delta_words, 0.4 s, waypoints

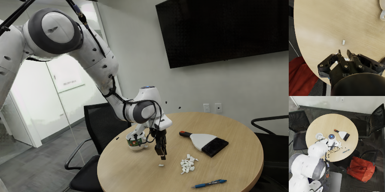R -17 489 702, 0 100 1, 28 -1 96, 31. Camera 560, -6 25 97, 97 23 0

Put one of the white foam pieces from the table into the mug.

R left 28 down 2 away 17 tipaway 0 open 1
